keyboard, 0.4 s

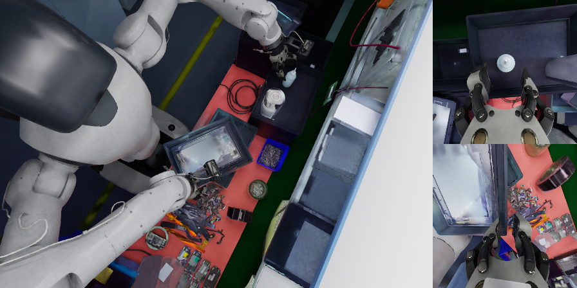R -66 860 47, 29 95 13, 42 0 -91, 26. L 291 821 504, 56 77 -30, -47 0 -88, 64. Camera 1098, 0 97 23, 100 0 0

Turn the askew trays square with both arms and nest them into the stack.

L> a13 r18 w7
